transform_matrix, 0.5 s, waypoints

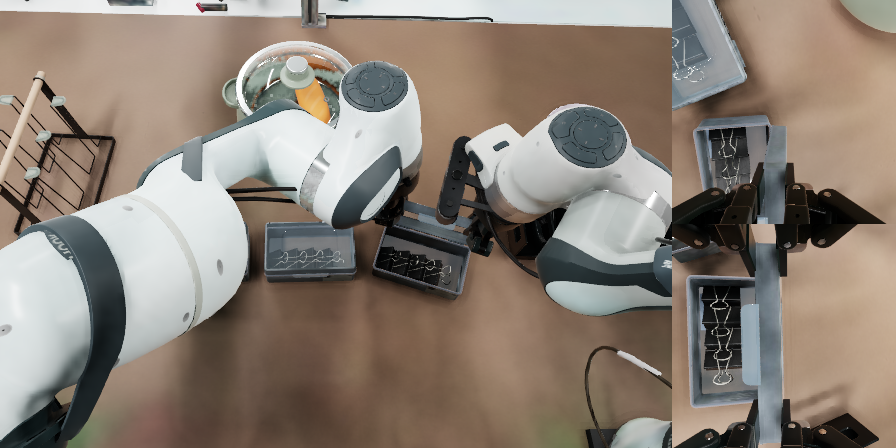R 358 -261 135, 22 1 -98, 93 -30 21, 19. L 398 -140 138, 14 -23 -96, 93 -32 21, 19. Camera -8 2 863, 45 -4 -89, -2 -100 4
right matrix: 0.291 0.931 0.221 0.358 0.953 -0.301 0.014 -0.261 0.080 0.206 -0.975 0.135; gripper: 0.019
left matrix: 0.352 0.925 0.140 0.398 0.921 -0.316 -0.230 -0.140 -0.168 0.210 -0.963 0.138; gripper: 0.019

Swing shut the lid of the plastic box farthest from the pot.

right matrix: 0.265 0.802 0.536 0.327 0.961 -0.262 -0.083 -0.250 0.074 0.537 -0.840 0.124; gripper: 0.000
left matrix: 0.409 0.797 0.444 0.367 0.901 -0.274 -0.337 -0.128 -0.147 0.538 -0.830 0.130; gripper: 0.000
